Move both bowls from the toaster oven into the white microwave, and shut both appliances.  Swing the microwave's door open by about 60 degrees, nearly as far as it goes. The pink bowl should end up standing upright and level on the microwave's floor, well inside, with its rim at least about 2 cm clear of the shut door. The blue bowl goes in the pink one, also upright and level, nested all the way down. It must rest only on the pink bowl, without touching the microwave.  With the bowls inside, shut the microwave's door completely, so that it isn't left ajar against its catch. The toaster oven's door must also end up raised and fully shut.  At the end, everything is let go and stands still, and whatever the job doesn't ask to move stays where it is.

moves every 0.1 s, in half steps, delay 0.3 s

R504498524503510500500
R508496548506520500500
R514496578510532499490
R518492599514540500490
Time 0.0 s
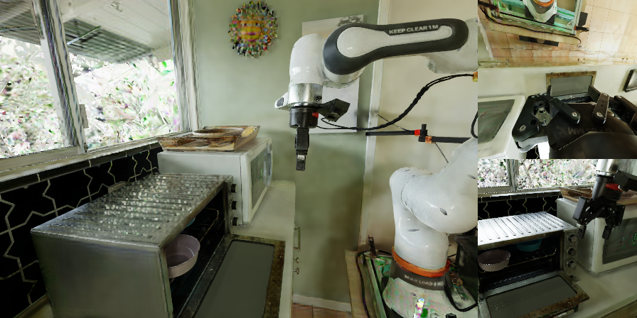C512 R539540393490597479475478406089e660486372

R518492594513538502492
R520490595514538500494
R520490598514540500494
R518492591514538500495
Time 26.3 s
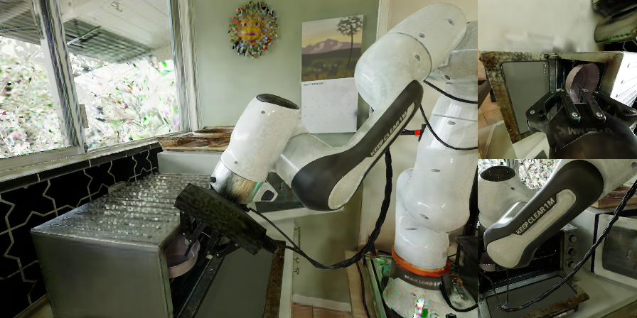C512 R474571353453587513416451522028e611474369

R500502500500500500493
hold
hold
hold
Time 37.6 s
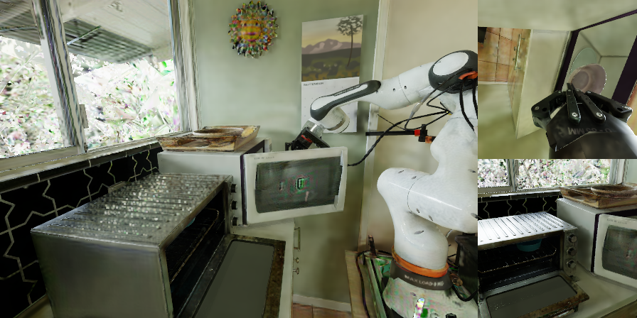C512 R553566509439579497421439499004e655488412

R425536514
R432528516503504497497
R440520519504504496497
R447514520503506494497
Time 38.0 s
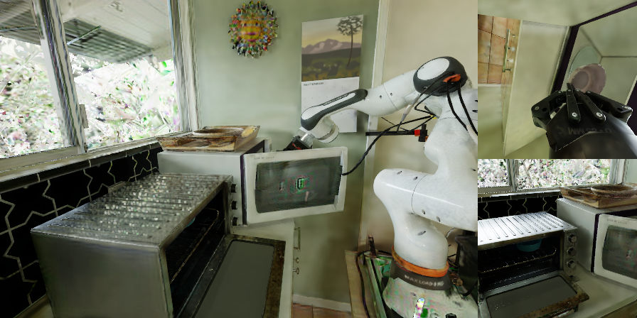C512 R541574510437578497422437498004e650490420

R459508521503506494497
R466504519501506496497
R473502518501506496497
R476502518501508496497
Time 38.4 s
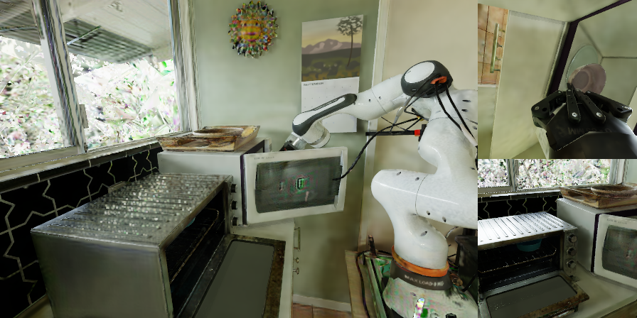C512 R533578510437578496422437497004e646491425

R476502515501508496497
R474502514501508496497
R476500512501506496497
R477500514501506496497
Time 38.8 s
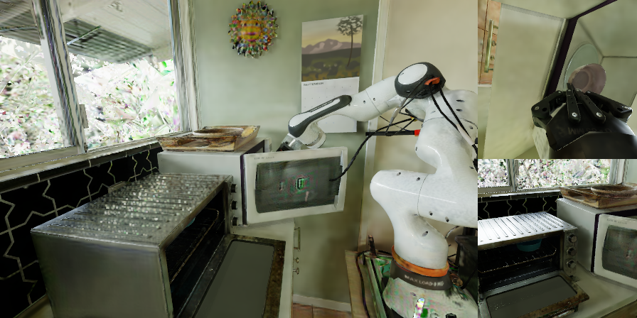C512 R529580511437578496422437497004e643491428

R484498512503506497497
R490496513503508497497
R491496511501508496497
R493496510501508496497
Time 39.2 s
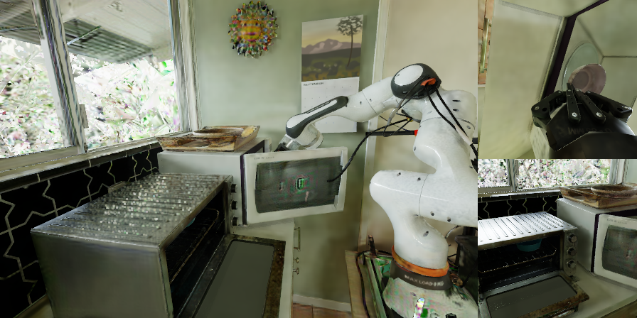C512 R526581511437578496422437497004e641492429

R494496508501506496497
R496496510501506496497
R497498508501506496497
R497498506
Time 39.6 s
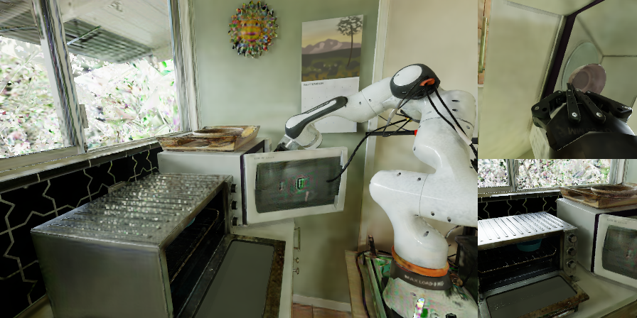C512 R526580511437578497422437497004e640492430

hold
hold
hold
hold
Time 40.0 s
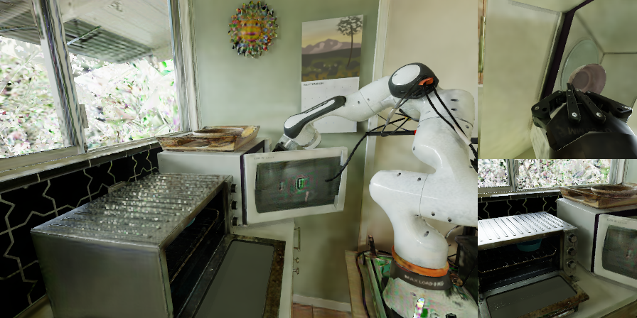C512 R525580512438579499421438499004e639491429

hold
hold
hold
hold
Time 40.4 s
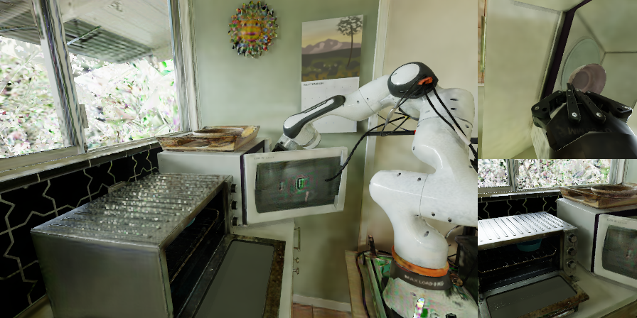C512 R525580513439579499421439499004e638490429

R479510498500498497497
R462522498500498494497
R443530499500498492497
R439532500500500489497
R453524503502500490497
R465522506502500490497
R476520507503500492497
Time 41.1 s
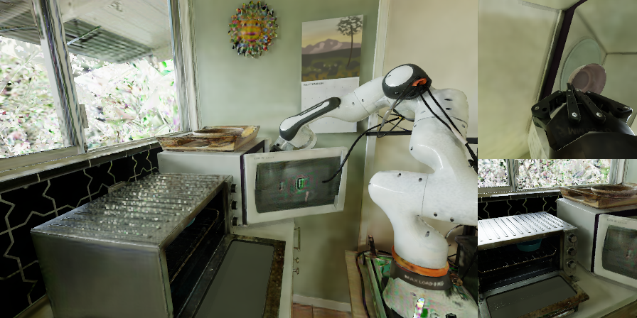C512 R520583512440580498420440499004e634491431

R480520508503500492497
R489514505502502493497
R491514506503502494497
R494516506
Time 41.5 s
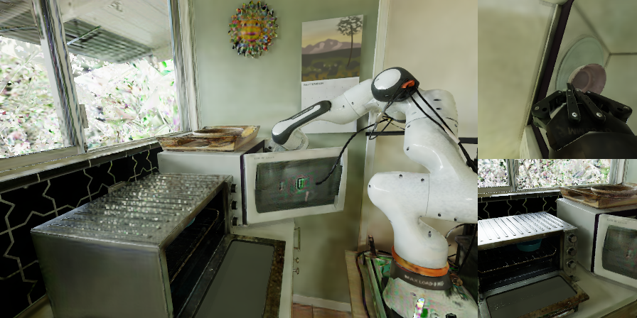C512 R513587512443582498418443499004e628492435

R496518504
R496520501
R493520501
R493520501
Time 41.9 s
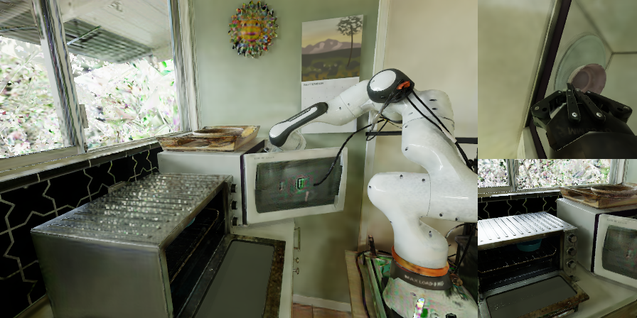C512 R511588512444583499417444499004e626493436

R496516501
R496510501
R499508501
R499506501
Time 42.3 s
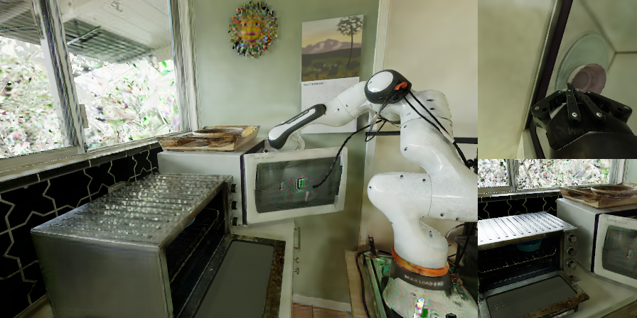C512 R510591512445583499417445499004e624493436

R499506501
R499506501
R497506500
R497504500
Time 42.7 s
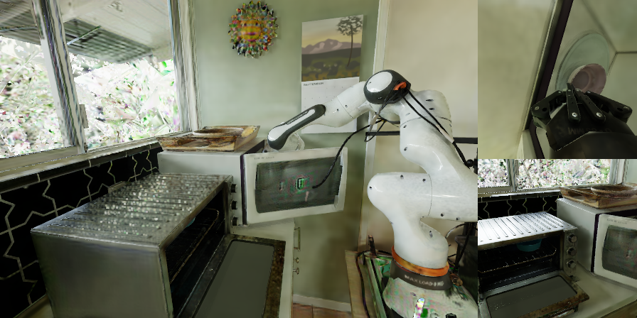C512 R510591512445584499416445499004e624493437

R497502500
hold
hold
hold
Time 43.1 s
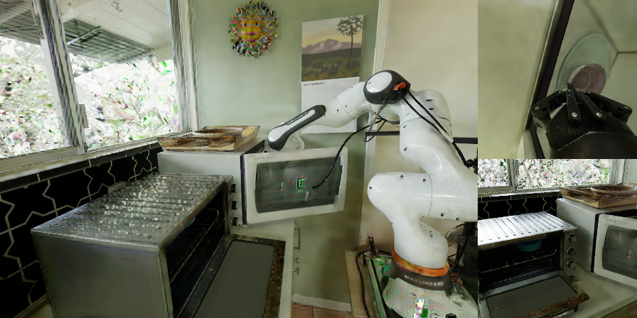C512 R510592512446584500416446498004e624493437

hold
hold
hold
hold
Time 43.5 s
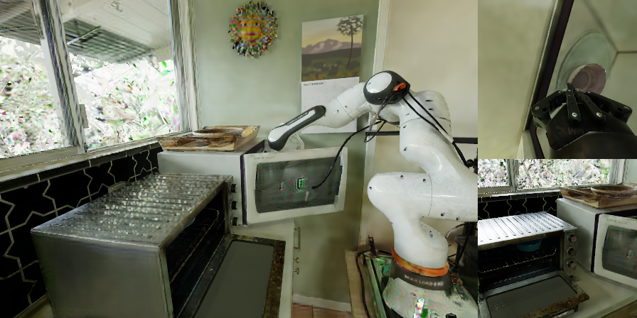C512 R510592512445584499416445499004e624494437

R499498499500498500514
hold
R499496499500498500508
hold
R500496497499500499504
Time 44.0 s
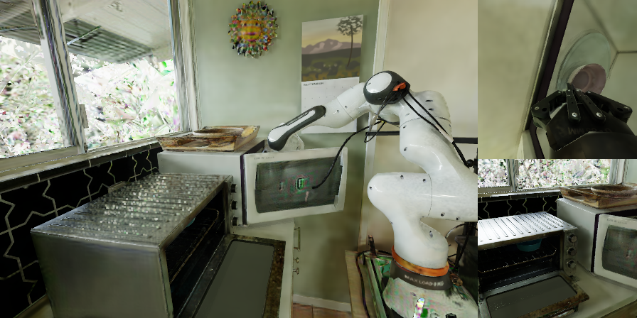C512 R510592512445584500416445499009e624494437

R500496497499500499507
R501494496499500499514
R503494497499500499506
R510480496499500504507
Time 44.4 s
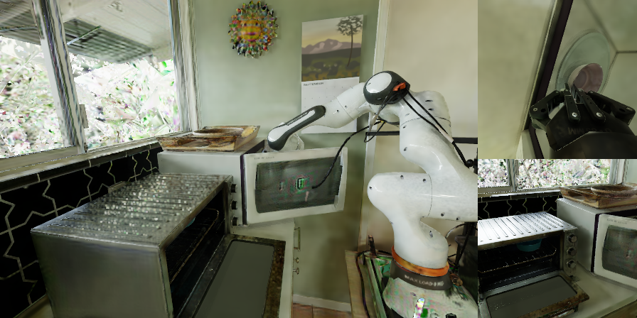C512 R509591513445584500416445498017e624494437

R518468496498500507500
R534454495497500511500
R552448491497498511500
R572452483496496510500
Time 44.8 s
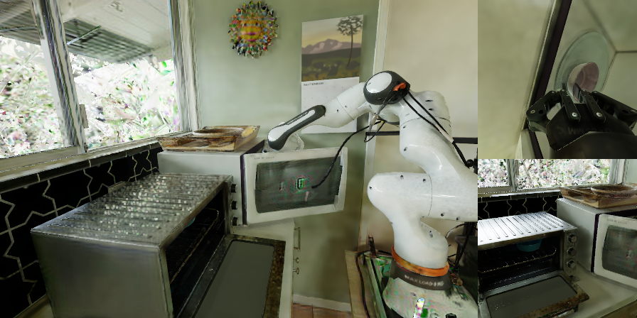C512 R509590513445583500417445498028e625494437

R585454479497496506500
R590458475497496503500
R604452469496494501500
R619444465496494499500
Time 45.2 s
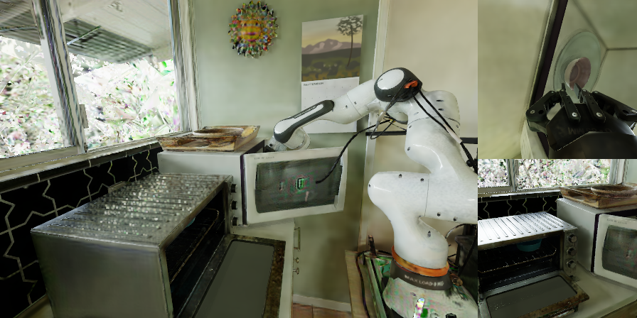C512 R516582515440580501420440499029e632493434

R624426464497494497500
R621414464500494494500
R597398459503492492500
R573388455504492490500
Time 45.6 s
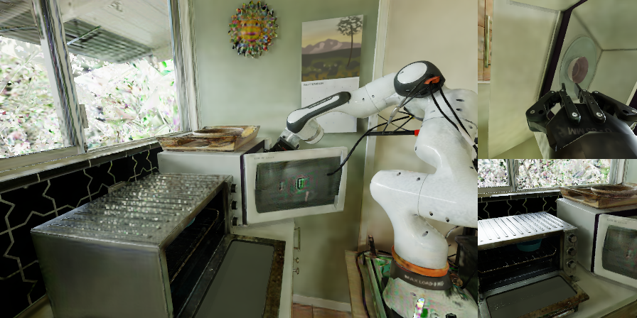C512 R530572515439579501421439499029e642490425

R547380451506490489505
R535376452507488485505
R518382435510490485505
R507390418512490483500
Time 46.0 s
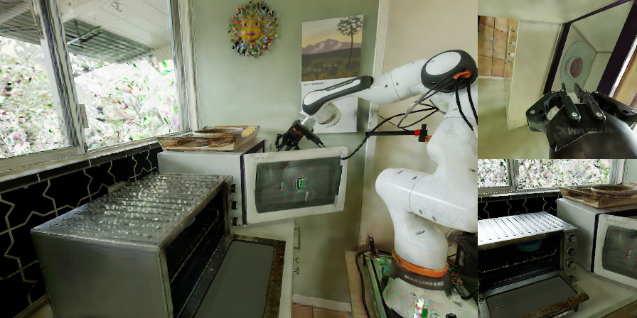C512 R545553513440580503420440496029e651486412

R495428402512492486500
R485464395511492489500
R479496392509494492500
R486520413504494493500
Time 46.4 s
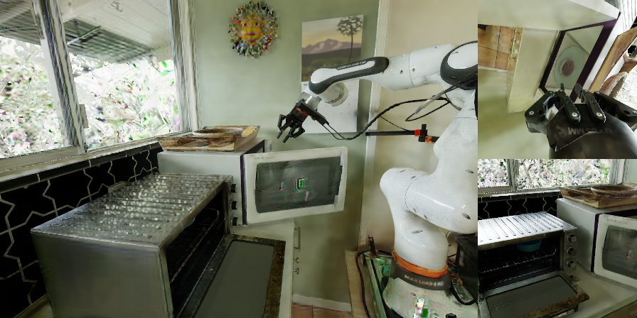C512 R547531505443582507418445487034e653484402

R483530413504496496500
R477532413509496497500
R472534402510496499500
R476534418509496497500
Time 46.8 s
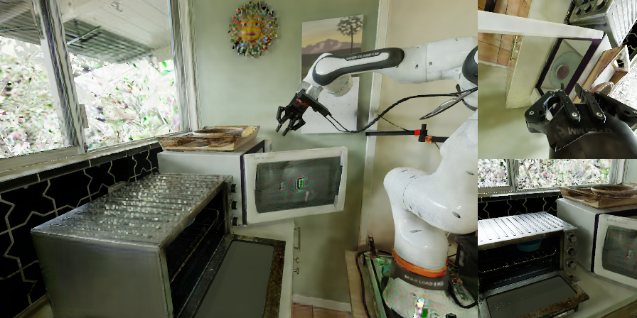C512 R544524493446583510417448481034e657484394

R477534416507496496500e515506449
R476534415509496497500e514506448
R473534406510498496500
R479536423507498496500
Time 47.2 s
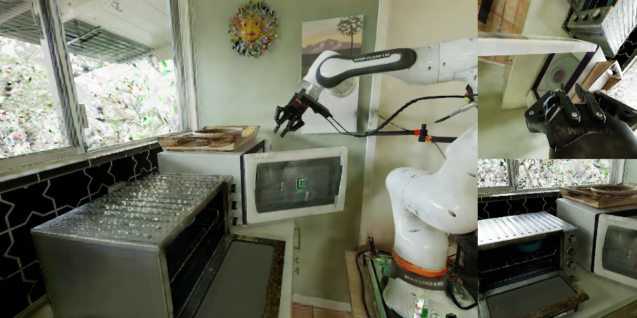C512 R540524481445582514418449476034e661486389

R479538420507498496500
R477538419509498494500
R475538410510498496500
R480540428507498496500
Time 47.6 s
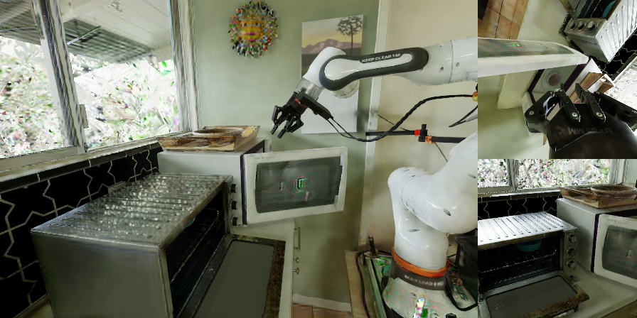C512 R535523470444581517418450472034e664487383

R481540426509498494500
R480540425510498496500
R476540415510498496500
R481540432509500494500
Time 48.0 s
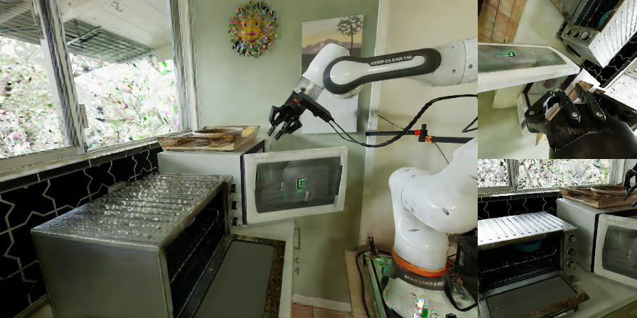C512 R530523458443580520419451467034e666489380

R481542432509500494500
R480540430509500494500
R476540420511500495500
R483542439509500494500
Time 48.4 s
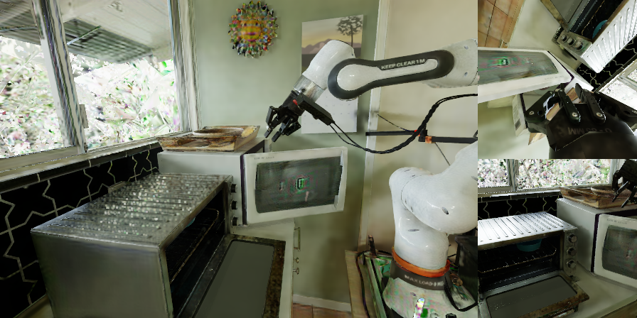C512 R526523446442578524420453463034e668491376

R481544437509500494500
R480544436511500495500
R474544427511498495500
R480544442510500493500
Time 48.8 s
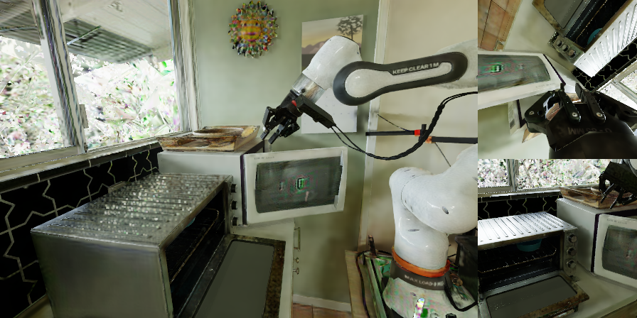C512 R521523435442577527421455459034e669492373

R477550442511498495500e485496464
R473556440516498496500
R467562434518498496500
R477560453517500495500
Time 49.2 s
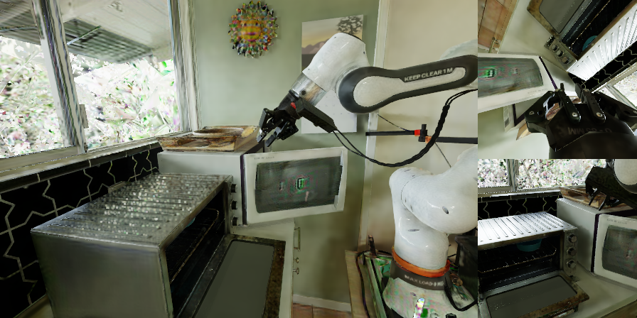C512 R517523424441574531422457454034e669493370

R474568459520498495500
R470572460524496496500
R463580456527496496500
R457592455533494496500
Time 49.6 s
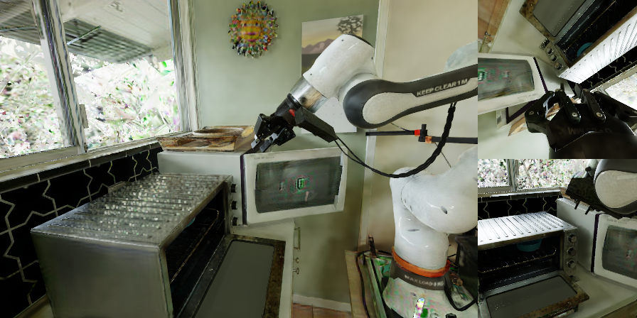C512 R512525412439570536424461448034e668493366

R454600461535494496500
R459598475530496496500
R459600481531494498500
R458600480533494496500
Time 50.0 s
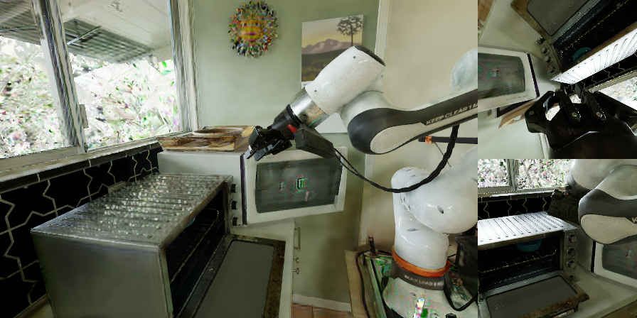C512 R506530402435562543428468438034e665493360

R465592487528496498500
R463594485530496496500
R462594484531494498500
R468584490528496498500
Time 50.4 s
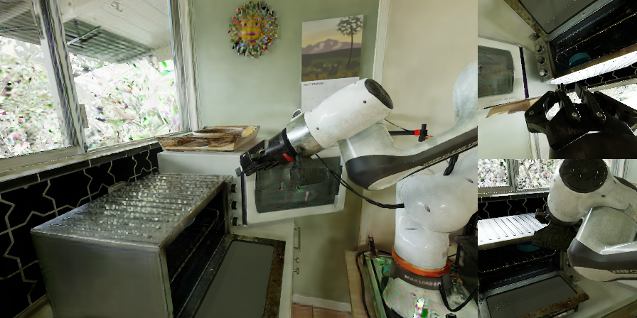C512 R499540394430551550433479429034e657493347

R460578499534496503500
R456568506537496509500
R462554515531500509500
R460540536529502513500
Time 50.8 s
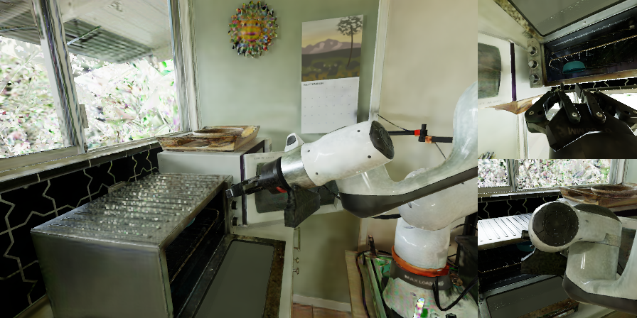C512 R493550387427543553438490422034e646499331

R460524545524502516500
R460514547520502517500
R464510549515504519500
R470506546512504516500
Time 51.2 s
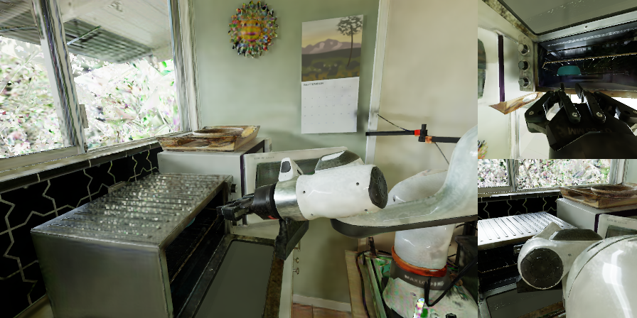C512 R486559384422531555442498418034e635515314

R475504541510504516500
R480502536508504514500
R481500535507504513500
R481500535504502513500
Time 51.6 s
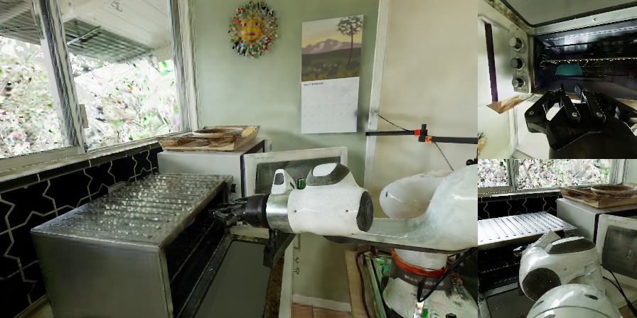C512 R481561387420522555443501418034e625531305

R480500536503502511500
R484502538501504510500
R490500535500504508500
R494500531498504507500
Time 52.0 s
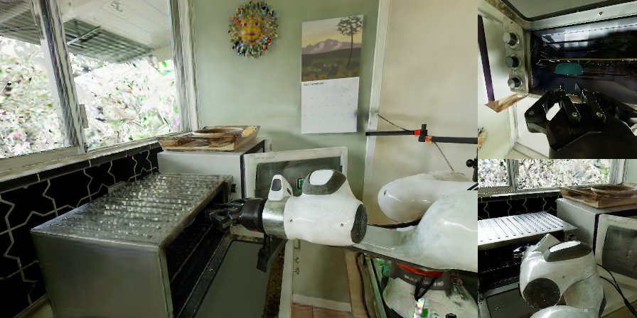C512 R478561388418516555444502417034e620542302

R497498528497504506500
R498500527497504503500
R500500528496504504500
R500502525
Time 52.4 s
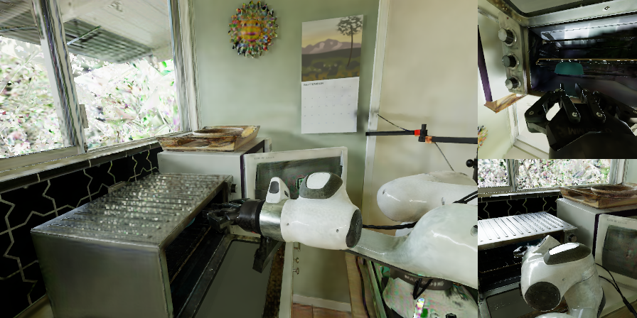C512 R477561389418513555445502417034e617547301

R501502518
R501502510
hold
R503500497
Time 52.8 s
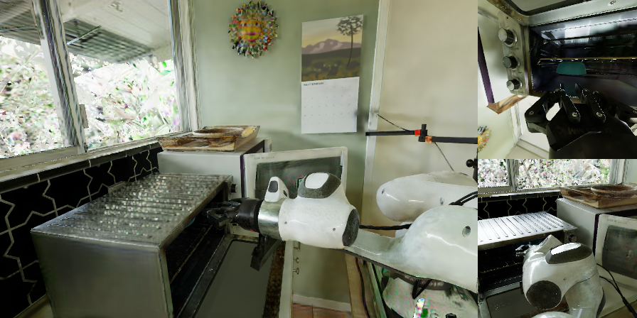C512 R476561392418512556443500418034e615548301

R503498497
R503498497
R503498497
R503498497
R503498497
R503498497
hold
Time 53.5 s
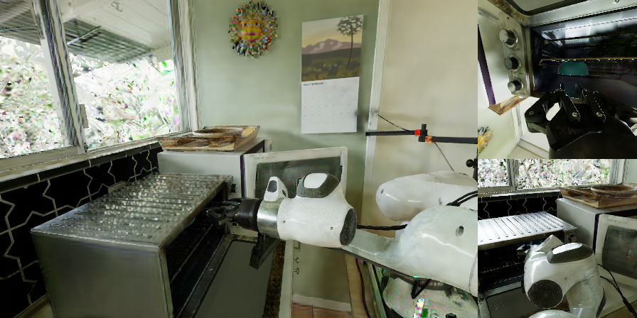C512 R476561393418512557443500418034e614548301

hold
R503500503
R503500503
hold
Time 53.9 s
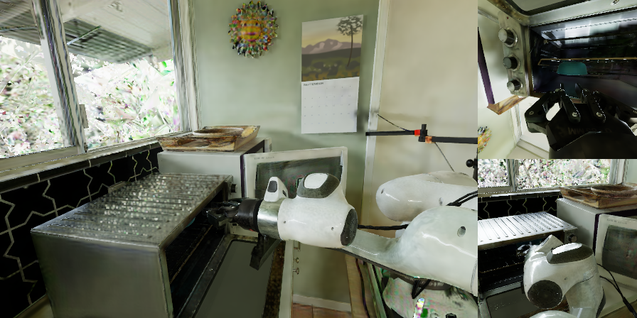C512 R476561392418512556443500418034e614548301

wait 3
R487500510
R473502521500502497500
R461506529e439486506
R450508535
R444514532
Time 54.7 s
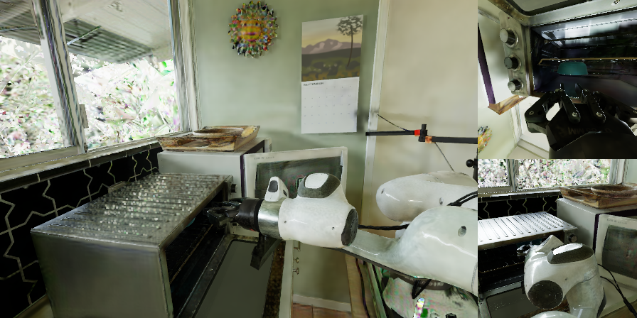C512 R476561392418512556443500418034e614548301

R444520526494498494500
R447518523493498496500
R447518520494496497500
R459520512492496497500
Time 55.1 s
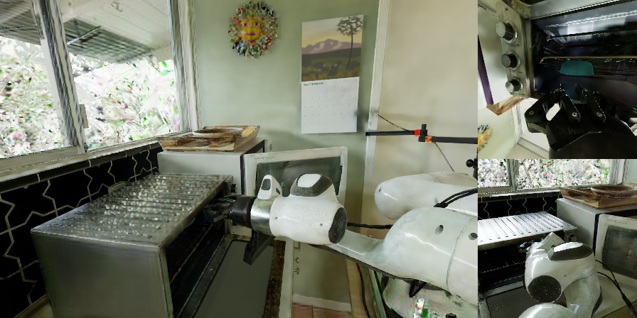C512 R473561397419511558442501419034e608549302

R469522508489498497500e462456512
R482526501483498497500e477442511
R492530494479500495500
R496532493475500497500
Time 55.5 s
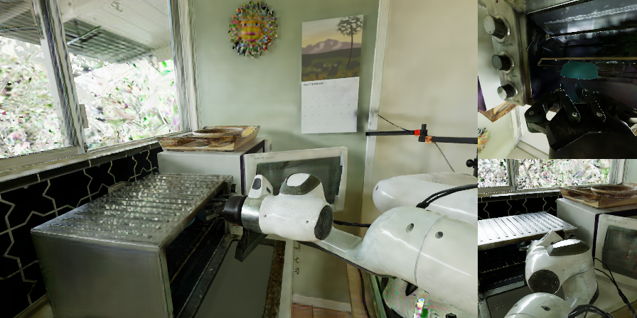C512 R468562401419512558442501419034e600549303

R502532493473500495500
R502532493466502502500
R504532493460506508500
R507532493455508513500
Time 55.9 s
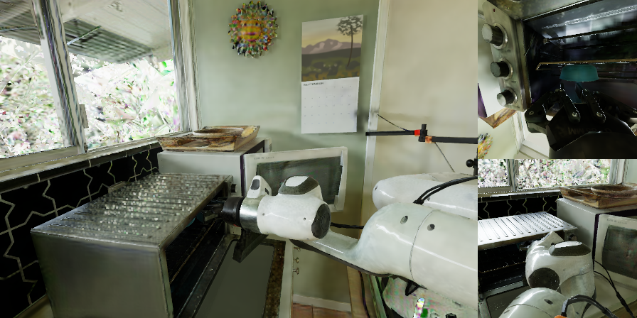C512 R467564401419515557442496419034e599545303

R507534493453508518500
R509534494452510519495
R509532494452510519495e503440514
R507530493450510520495e501440516
